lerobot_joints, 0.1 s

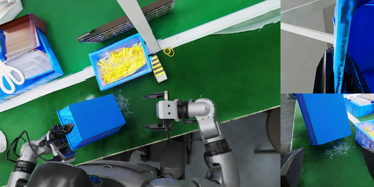R joints -11 -43 13 -9 32 1 75, 191 -58 117, -7 97 -21, 100 6 -1, 79. L joints 27 59 8 -9 73 -55 76, 144 149 185, 42 -78 46, 20 -41 -89, 3. Camera 177 -206 854, 9 22 -97, 3 -97 -22
{"right_j1.pos": -11.4, "right_j2.pos": -42.9, "right_j3.pos": 12.5, "right_j4.pos": -8.9, "right_j5.pos": 32.3, "right_j6.pos": 0.9, "right_j7.pos": 74.7, "right_grip.pos": 99, "left_j1.pos": 26.7, "left_j2.pos": 58.6, "left_j3.pos": 8.0, "left_j4.pos": -8.9, "left_j5.pos": 73.0, "left_j6.pos": -55.1, "left_j7.pos": 75.6, "left_grip.pos": 3}

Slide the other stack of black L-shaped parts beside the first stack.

{"right_j1.pos": -11.4, "right_j2.pos": -42.9, "right_j3.pos": 12.5, "right_j4.pos": -8.9, "right_j5.pos": 32.3, "right_j6.pos": 0.9, "right_j7.pos": 74.7, "right_grip.pos": 99, "left_j1.pos": 26.6, "left_j2.pos": 58.1, "left_j3.pos": 7.2, "left_j4.pos": -8.1, "left_j5.pos": 74.3, "left_j6.pos": -55.0, "left_j7.pos": 76.6, "left_grip.pos": 0}
